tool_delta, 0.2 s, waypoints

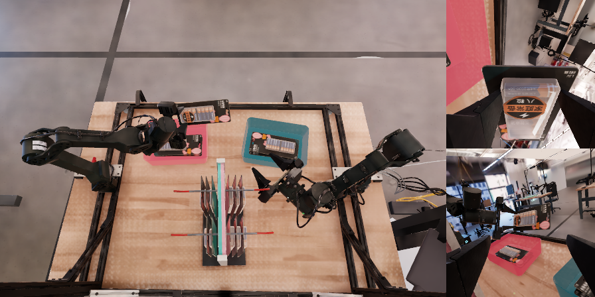R 115 783 313, -68 -5 73, 70 24 67, 79. L -157 843 525, 41 42 81, -14 -85 51, 56. Camera 1026, -1 91 42, 100 1 0

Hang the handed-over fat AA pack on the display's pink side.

R502507512498501504501 L493502503495500500459
